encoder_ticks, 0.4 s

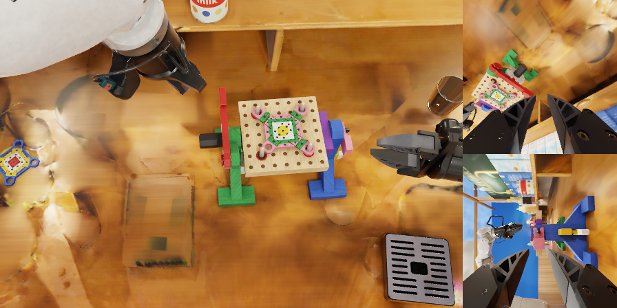R joints -24 -24 -26 -67 119 40 78, 389 -233 127, 24 97 0, 0 0 -100, 35. L joints -54 -68 61 -98 49 -45 9, 466 105 248, 21 -18 -96, 67 74 1, 31. Camera 94 39 784, 42 -1 -91, -4 -100 0
1772,1773,1747,1291,3397,2505,2939,35,1433,1271,2743,933,2607,1538,2155,31

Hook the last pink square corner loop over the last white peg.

1772,1773,1747,1291,3397,2505,2939,36,1423,1304,2793,915,2667,1564,2191,31
